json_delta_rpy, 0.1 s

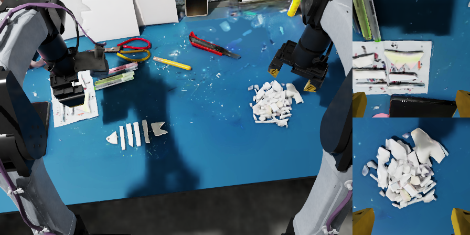R 402 -269 114, -1 0 -100, -50 -87 0, 69. L 384 281 113, -1 1 -100, -96 -29 1, 82. Camera 0 -5 719, 44 4 -90, 2 -100 -3

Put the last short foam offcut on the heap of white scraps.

{"done": true}
